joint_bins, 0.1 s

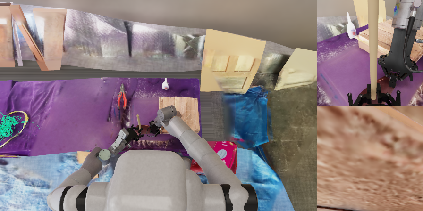R joints 27 -4 -44 -45 131 2 -66, 336 32 10, -16 33 -93, -90 -44 0, 0. L joints 3 31 47 -63 -26 -30 -13, 343 100 47, 66 -68 -32, -71 -71 3, 10. Camera 51 -15 1337, 32 0 -95, -1 -100 -1

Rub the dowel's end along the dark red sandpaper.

128 128 128 128 128 128 128 0 128 128 128 129 128 128 128 0
